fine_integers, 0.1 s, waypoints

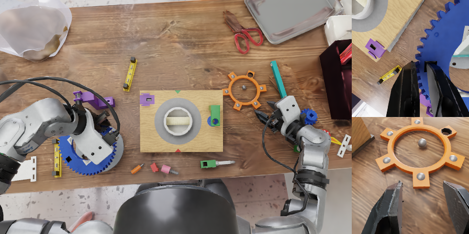R 295 -261 34, 70 45 -56, 53 -85 -2, 42. L 237 171 161, 10 -29 -95, -53 79 -30, 12. Camera 106 9 737, 24 -1 -97, -5 -100 0
29497,-26074,3435,-24533,-6910,-12981,4153,23691,17070,16106,-8822,29617,-4886,1173

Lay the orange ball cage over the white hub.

29729,-25783,3638,-24336,-7061,-13093,4104,23522,17188,15754,-9166,29675,-4929,0
